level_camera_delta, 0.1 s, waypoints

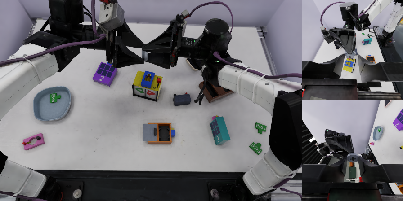R 2 428 363, -99 0 15, 0 100 0, 39. L -16 417 355, 99 15 3, 2 6 -100, 49. Camera 698, 3 90 44, 100 -3 0

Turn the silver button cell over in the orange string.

R500500500500500500461 L506501503501498500499
